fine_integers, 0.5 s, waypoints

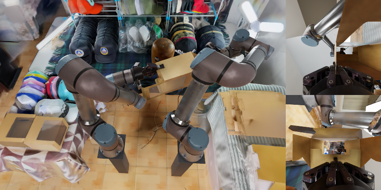R 436 -242 321, -34 93 -12, -18 6 98, 0. L 348 -45 394, 29 -95 12, 20 -7 -98, 3. Camera -346 7 1198, 53 5 -85, 5 -100 -2
43584,-24181,32145,5594,-21895,-19939,0,34845,-4542,39412,-1221,18749,-20683,298

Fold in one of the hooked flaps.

40368,-34199,42145,5564,-21898,-19947,0,34838,-4522,39419,-1216,18749,-20684,0
